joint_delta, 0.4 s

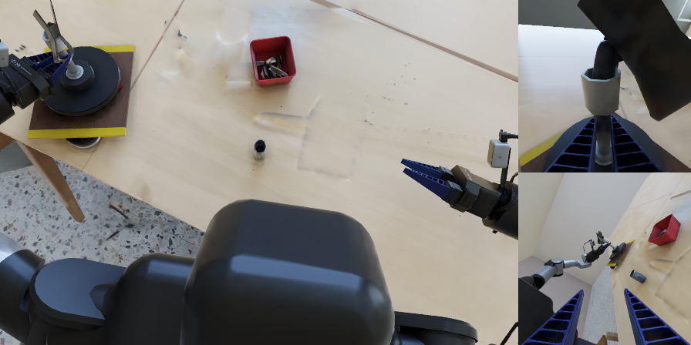R joints 3 -50 -14 -88 -141 85 -127, 307 -241 220, 33 94 3, 52 -16 -84, 55. L joints -50 83 -101 -53 -127 65 -142, 472 465 138, 82 -51 -25, -49 -86 13, 18. Camera 92 -1 983, 21 3 -98, 14 -99 0

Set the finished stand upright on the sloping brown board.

R500500500500500500500501 L506486504520509511501482
